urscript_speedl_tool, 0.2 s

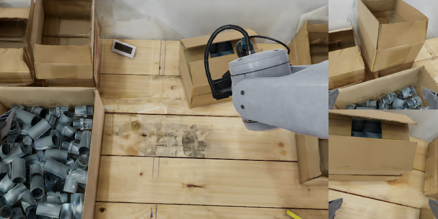R 163 679 353, 14 85 50, 96 -24 15, 78. L -308 636 273, 25 58 77, 95 0 -31, 78. Camera 911, 0 92 39, 100 0 0

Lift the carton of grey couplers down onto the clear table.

speedl(in_tool([0.107, -0.095, 0.059, -0.18, -0.33, -0.13]), a=5) # right
rq_move(0) # right
speedl(in_tool([0.000, 0.000, 0.000, 0.00, 0.00, 0.00]), a=5) # left
rq_move(0) # left
